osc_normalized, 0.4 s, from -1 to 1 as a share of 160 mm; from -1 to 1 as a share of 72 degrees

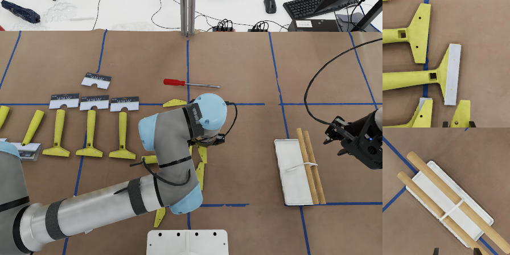R 350 -425 203, 0 3 -100, 72 69 2, 45. L 400 -51 77, 6 -4 -100, -2 -100 4, 26. Camera 188 6 779, 36 -2 -93, -2 -100 2

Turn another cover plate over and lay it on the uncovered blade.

[0.003, 0.006, 0.000, 0.000, -0.002, 0.000, 0.00, -0.001, -0.007, 0.000, 0.007, 0.002, 0.002, 1.00]
